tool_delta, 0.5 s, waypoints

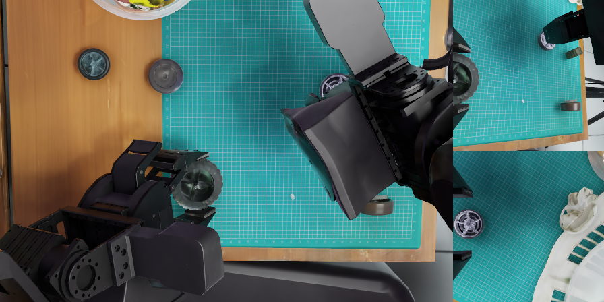R 139 663 -13, -8 99 15, 87 0 50, 58. L -16 673 -114, 59 79 19, 10 16 -98, 58. Camera 712, 2 99 -12, 100 -2 0

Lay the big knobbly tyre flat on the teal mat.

R500500500500500500499 L510504512499514485487
